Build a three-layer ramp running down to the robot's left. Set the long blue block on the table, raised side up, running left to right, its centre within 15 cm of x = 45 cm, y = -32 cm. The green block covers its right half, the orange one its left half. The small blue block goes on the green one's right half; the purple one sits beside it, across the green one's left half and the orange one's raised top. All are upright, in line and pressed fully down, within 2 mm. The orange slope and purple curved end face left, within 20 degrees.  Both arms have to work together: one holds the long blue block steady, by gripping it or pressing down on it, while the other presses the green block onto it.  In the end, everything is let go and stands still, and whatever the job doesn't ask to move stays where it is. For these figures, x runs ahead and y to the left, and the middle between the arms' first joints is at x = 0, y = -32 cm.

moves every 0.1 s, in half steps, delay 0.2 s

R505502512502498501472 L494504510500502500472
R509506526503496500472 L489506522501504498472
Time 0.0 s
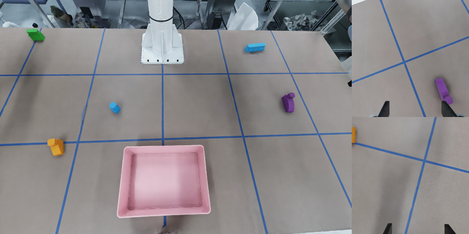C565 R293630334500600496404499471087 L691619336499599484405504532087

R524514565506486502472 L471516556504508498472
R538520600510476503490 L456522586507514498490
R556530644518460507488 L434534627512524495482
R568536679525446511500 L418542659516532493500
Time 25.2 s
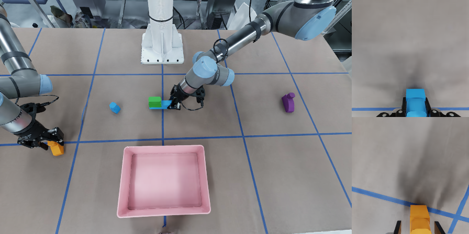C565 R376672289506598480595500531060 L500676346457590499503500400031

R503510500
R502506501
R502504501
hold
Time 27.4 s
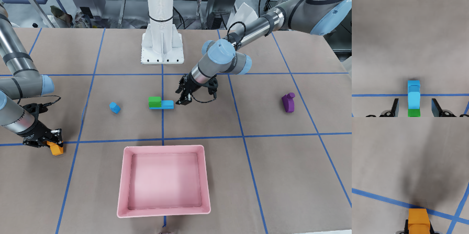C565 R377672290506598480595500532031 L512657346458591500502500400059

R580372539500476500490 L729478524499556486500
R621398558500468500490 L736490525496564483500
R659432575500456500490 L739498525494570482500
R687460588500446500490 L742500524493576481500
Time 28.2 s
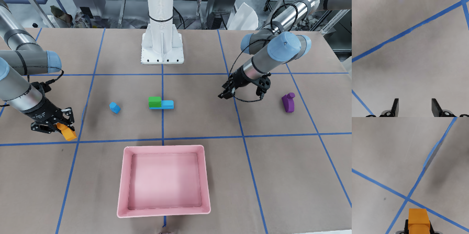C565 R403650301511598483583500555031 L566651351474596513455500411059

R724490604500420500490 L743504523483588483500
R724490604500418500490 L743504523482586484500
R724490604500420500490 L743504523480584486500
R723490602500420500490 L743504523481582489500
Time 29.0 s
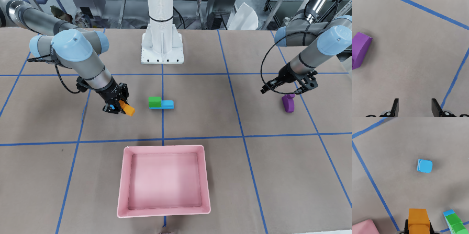C565 R457647326519598493533500595031 L624652356496599510407500462059

R695496589500450500490 L683544519487548497500
R680500582500458500490 L655552516488538498500
R646514566500470500490 L614546511493526499500
R618528553500482500490 L583538507494518500500
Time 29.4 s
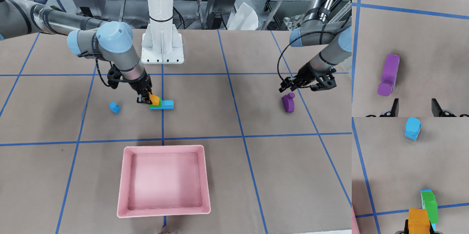C565 R482647337521598499507500600031 L650656359500600503401500487059

R580534536500490500490 L553526506497510500500
R549538523 L531516503497506500500
R527528512 L517508501
R513518506 L510504501
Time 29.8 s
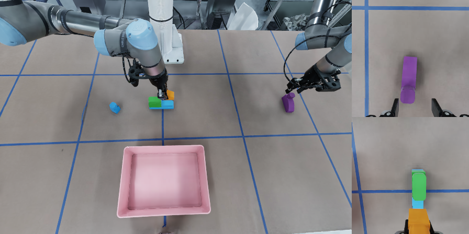C565 R498649344521598501498500600031 L661661360500600501400500496059

R506510502 L506500500
R503506500
hold
hold
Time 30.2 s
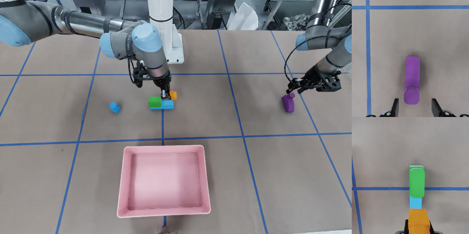C565 R500652346521598501497500600031 L663661360500600500400500497059

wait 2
R497504500
R493510502
R490520502
R486528504
R485540503
R487546502
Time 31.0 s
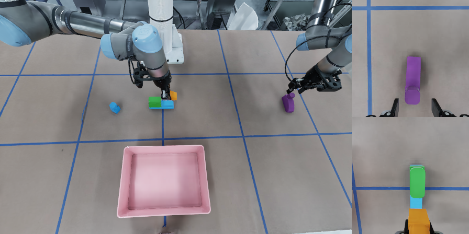C565 R500653346521598501497500600031 L663661360500600500400500497059

R490550502
R492550501
R489546501
R487542500
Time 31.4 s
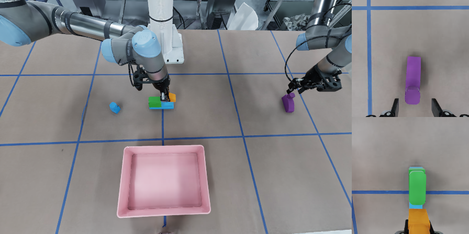C565 R499658346521598501497500600031 L663661360500600500400500497059

R484536500
R484530500
R486526501
R489522501
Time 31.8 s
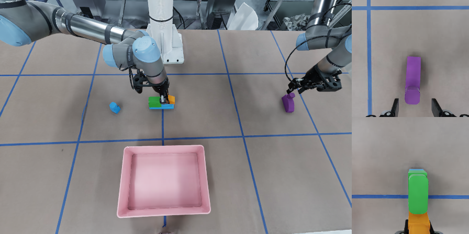C565 R498663346521598501497500600031 L663661360500600500400500497059

R492518501
R494516500
R494516500
R494514500
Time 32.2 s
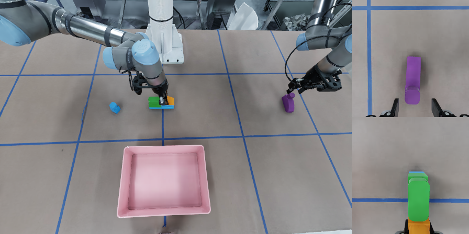C565 R497665346521598501497500600031 L663661360500600500400500497059

R494514500
R494514500
R496516499
R496518499
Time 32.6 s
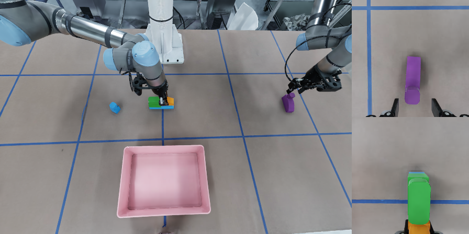C565 R497666346521598501497500600031 L663661360500600500400500497059

R496520499
R497520497
R497518497
R498518499
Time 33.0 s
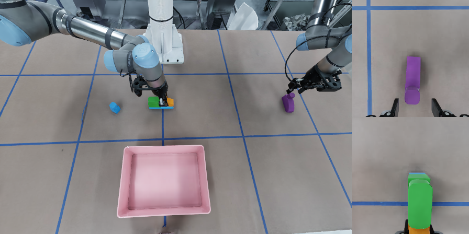C565 R497668346521598501497500600031 L663661360500600500400500497059

R498512499
R500508500
R500504500
hold
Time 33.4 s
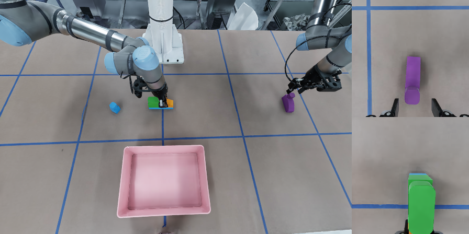C565 R496670345521598501497500600031 L663661360500600500400500497059

R497504500
R496502502
R496502502
R496502502
R496502502500498500529
R496502502500498500529
R496500502500498500529
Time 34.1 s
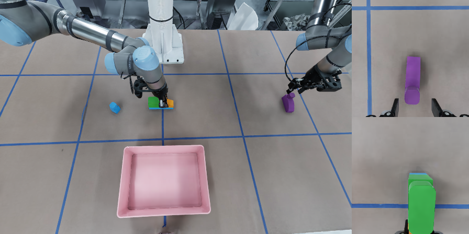C565 R497671345521598501497500600031 L663661360500600500400500497059

R496500502500498500529
R496486502502500501521
R499470502502500501505
R494430500
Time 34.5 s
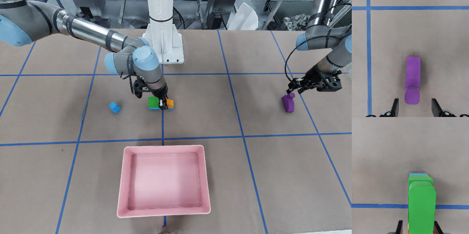C565 R497671345521598501496500600057 L663661360500600500400500497059

R493394496
R467374490
R439370485
R386396477499514504500
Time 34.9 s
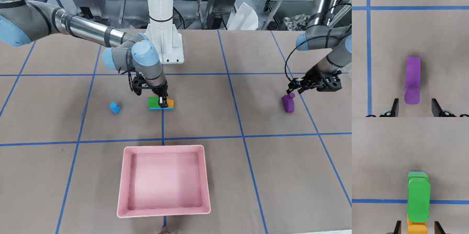C565 R496664346521598501496500600060 L663661360500600500400500497059

R341426468499528510500
R302454461501554517500
R276474454503576524500
R274498455507590529500
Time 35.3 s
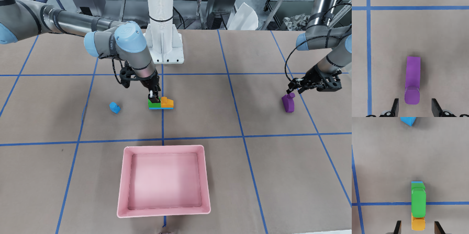C565 R485651343519598500501500600060 L663661360500600500400500497059

R276516454508596531500
R305534461509584526500
R333546468509570521500
R376544476507550514500
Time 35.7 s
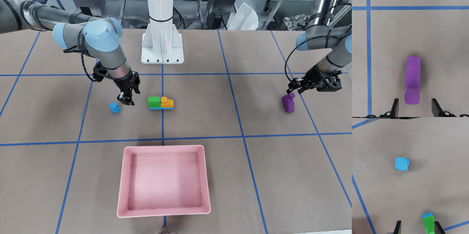C565 R459650338508600498534499594060 L663661360500600500400500497059

R409538483505534510500
R442528488502520507500
R465516491502512504500
R481510494500506503500
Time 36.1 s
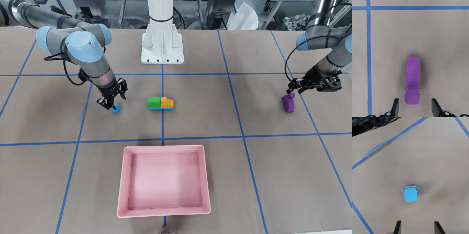C565 R442655335501600500555500583060 L663661360500600500400500497059

R488504495
R493502496
R495500496
R497500497
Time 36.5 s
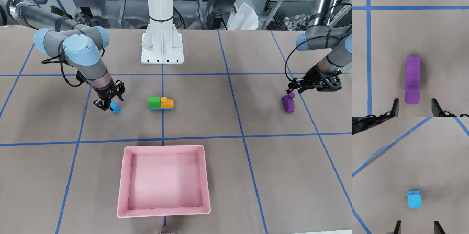C565 R440656335500600500558500582060 L663661360500600500400500497059

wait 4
R490512505500498500500
R482522511500494500500
R470540519500488500500
R464556527501482498500
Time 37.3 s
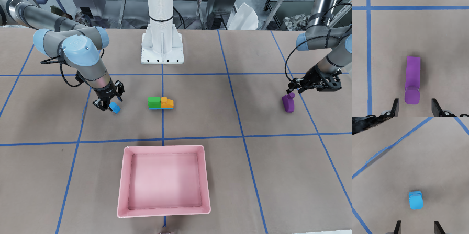C565 R439657334499600500558500581060 L663661360500600500400500497059

R465558526501482498500
R471554522501484498500
R480544517500488500500
R487534512500490500500
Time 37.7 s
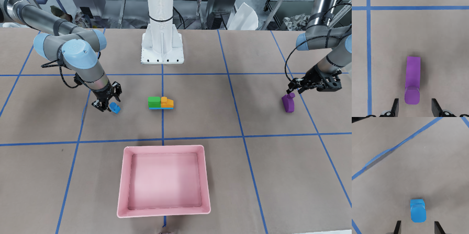C565 R434662336499600500554500584060 L663661360500600500400500497059

R492528509500492500500
R496526507500494500500
R498524506
R498524506
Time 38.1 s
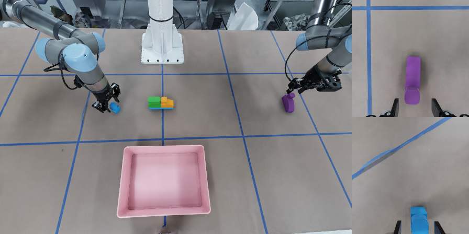C565 R432667338499600500550500587060 L663661360500600500400500497059

R500524506
R500528506
R500530506
R502534504
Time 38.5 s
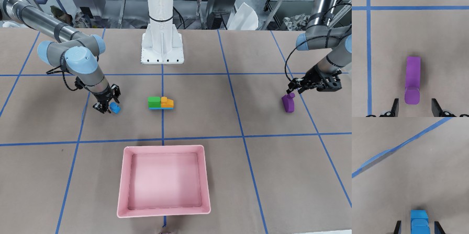C565 R432670338499600500549500587060 L663661360500600500400500497059

R502532504
R502528504
R503518503
R503512503
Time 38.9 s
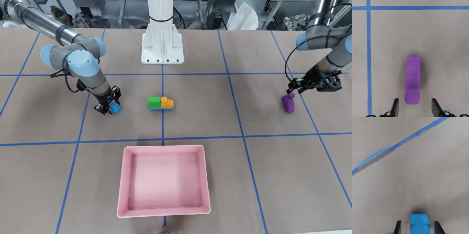C565 R431673338499600500549500587060 L663661360500600500400500497059

R505506504
R506502502
R506502502
R506500502
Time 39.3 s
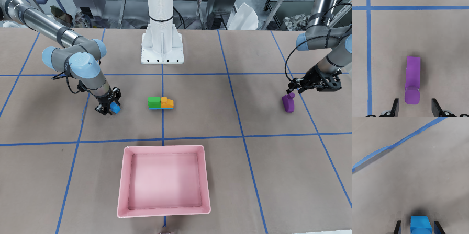C565 R431675338499600500549500587060 L663661360500600500400500497059

R506500502
R506500502
hold
hold
hold
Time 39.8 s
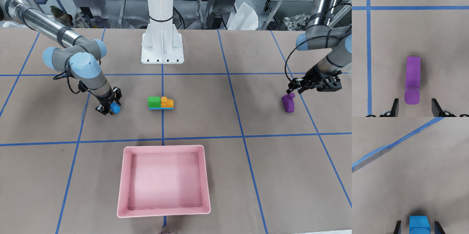C565 R432675339499600500549500587060 L663661360500600500400500497059

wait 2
R497496500
R496494502
R496494502500500500460
R494494500500500500460
R494496500500500500460
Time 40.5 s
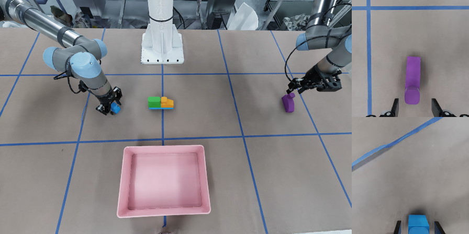C565 R432675339500600500549500587060 L663661360500600500400500497059

R496496499
R496496499500500500460
R496498499500500500469
R496484499500500500469
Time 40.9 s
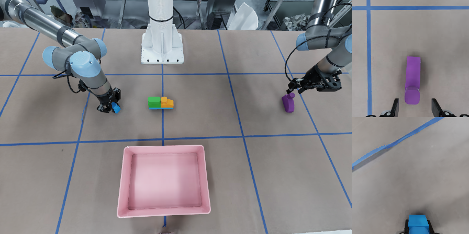C565 R432675339500600500549500587031 L663661360500600500400500497059

R497472500500500500469
R500432500
R503396500
R524370502500490500490
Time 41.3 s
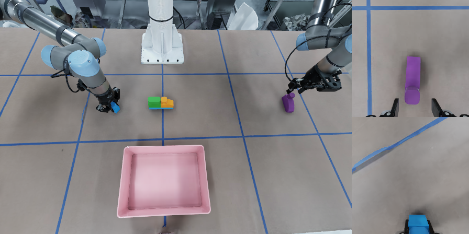C565 R431673339500600500549500587031 L663661360500600500400500497059

R544356506500480500490
R593376511500460500490
R636398516500444500490
R672430520500430500490
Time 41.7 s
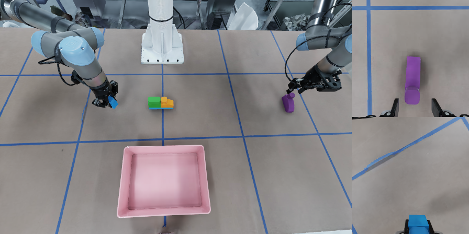C565 R434659339499600500545500589031 L663661360500600500400500497059

R699452525500420500490
R699472525500426500490
R692486524500436500490
R661504521500454500490
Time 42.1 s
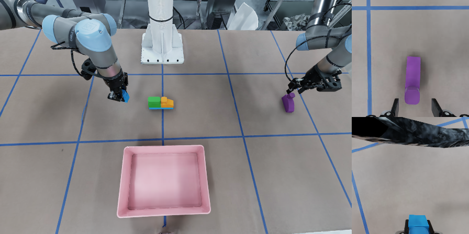C565 R452649341500600500520500598031 L663661360500600500400500497059

R633522519500470500490
R592530512500484500490
R560534509500492500490
R535526506
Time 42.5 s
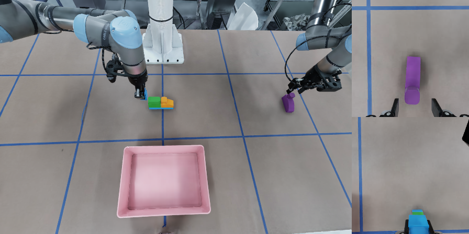C565 R472649343499600500499500600031 L663661360500600500400500497059

R520518504
R510510503
R507506504
R506504502
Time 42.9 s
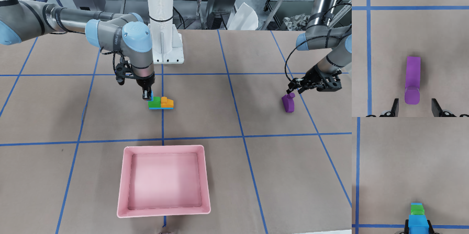C565 R477652344499600500497500600031 L663661360500600500400500497059

R506502502
R506502502
R504500501
hold
hold
